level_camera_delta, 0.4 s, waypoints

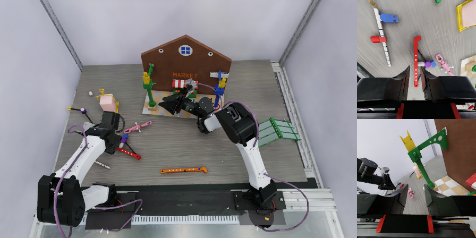R -86 835 577, -90 -24 37, 22 49 85, 46. L -308 903 390, -36 87 33, 39 -18 90, 28. Camera 966, -2 87 50, 100 2 0

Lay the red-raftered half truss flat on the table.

R500500500500500500500 L492539509499500501500
